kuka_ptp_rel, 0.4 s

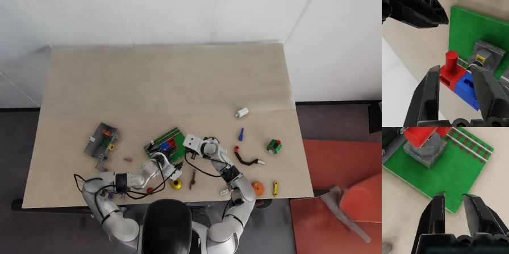R joints -58 -38 41 11 22 40 42, 362 -31 60, 30 58 -76, 94 -32 12, 18. L joints -74 58 -80 -34 23 40 -41, 327 37 107, 61 -38 -70, -44 57 -69, 30. Camera 26 -43 1092, 38 1 -92, 4 -100 1

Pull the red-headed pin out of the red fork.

R: PTP_REL {A1 -1.43, A2 3.50, A3 -0.50, A4 8.45, A5 0.72, A6 -0.61, A7 1.37}
L: PTP_REL {A1 0.00, A2 0.08, A3 0.02, A4 -0.27, A5 0.12, A6 0.08, A7 -0.12}
L: GRIP(29.3)
